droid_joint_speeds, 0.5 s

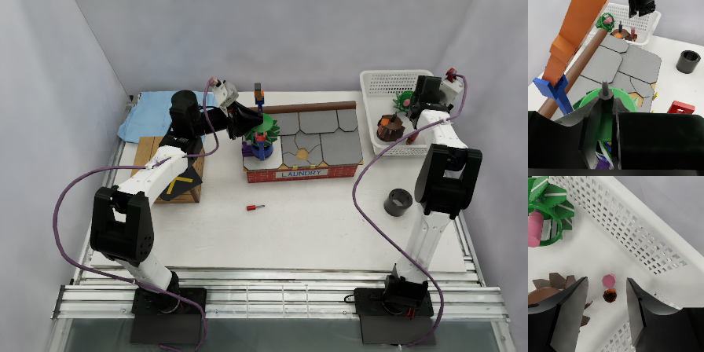R joints -10 124 100 -19 27 26, 542 -478 120, 56 -57 -60, -74 -67 -5, 41. L joints -14 96 70 24 54 2, 419 58 290, 37 -93 -3, -93 -37 -1, 15. Camera -157 10 958, 51 3 -86, 1 -100 -4

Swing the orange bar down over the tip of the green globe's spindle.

[0.14, -0.69, -0.66, 0.54, -0.71, -0.58, 0.51, 0.00, 0.03, -0.08, 0.10, 0.00, 0.00, 1.00]
